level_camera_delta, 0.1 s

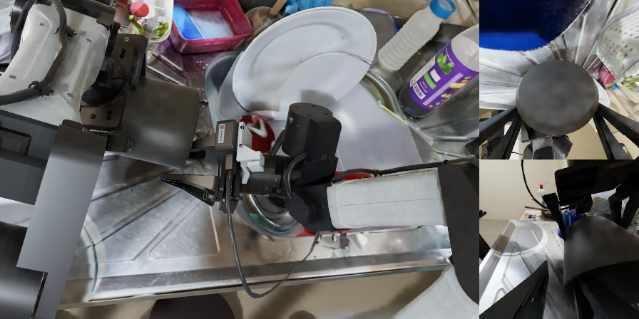R 168 615 360, -97 26 4, 0 -16 99, 35. L 98 590 416, 54 80 27, 2 -33 94, 98. Camera 695, 34 79 50, 92 -40 0

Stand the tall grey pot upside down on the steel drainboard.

R503509508499506494501 L501502492495500496459
